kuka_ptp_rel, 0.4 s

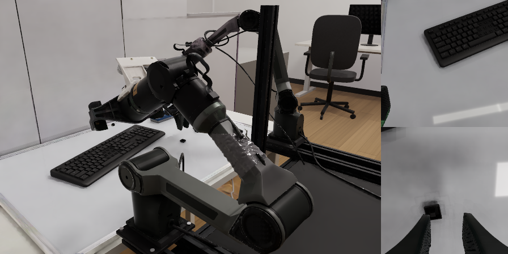R joints 32 109 -67 -2 50 34, 303 -128 67, 2 0 -100, -2 -100 0, 25. L joints -2 -3 -29 -4 67 8, 103 291 253, 83 -11 -55, -15 -99 -4, 100. Camera -427 667 480, 61 -70 -36, -75 -66 0

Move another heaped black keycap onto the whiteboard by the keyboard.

R: PTP_REL {A1 -9.20, A2 -0.35, A3 -0.61, A4 2.34, A5 2.19, A6 1.08}
R: GRIP(24.5)
